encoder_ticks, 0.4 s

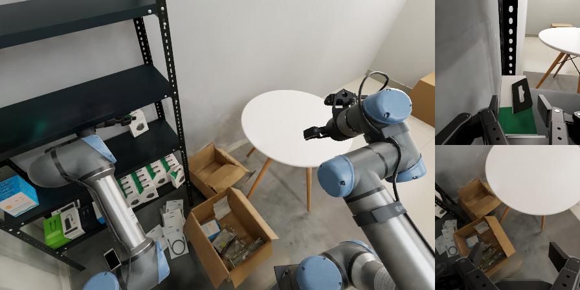R joints -73 -53 -111 -76 81 15, 376 -397 1207, 52 -1 -86, -2 -100 0, 88. L joints -59 -144 -70 -33 24 64, 883 420 915, 61 -70 -37, -76 -65 0, 55. Camera -114 -15 1759, 66 -4 -75, -7 -100 -1
1218,1442,781,1188,2967,2222,88,1374,414,1253,1673,2322,2773,55

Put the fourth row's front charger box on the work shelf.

1218,1442,781,1188,2967,2222,88,1376,396,1261,1739,2275,2719,55
